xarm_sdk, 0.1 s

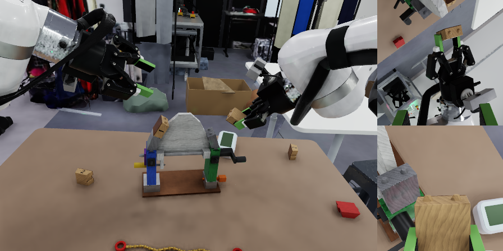R 558 -163 242, 41 56 -72, 90 -39 21, 45. L 450 88 387, 33 -82 -47, 83 2 55, 64. Camera -115 16 593, 87 -3 -49, -1 -100 6
right.set_servo_cartesian([558.4, -163.4, 241.6, 163.8, -41.5, 77.2])
right.set_gripper_position(432)
left.set_servo_cartesian([450.3, 88.5, 386.6, 130.5, 43.5, 52.7])
left.set_gripper_position(621)

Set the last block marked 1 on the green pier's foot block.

right.set_servo_cartesian([546.3, -135.4, 259.7, 158.5, -43.2, 86.0])
right.set_gripper_position(43)
left.set_servo_cartesian([448.3, 83.8, 384.2, 130.9, 42.4, 53.4])
left.set_gripper_position(618)
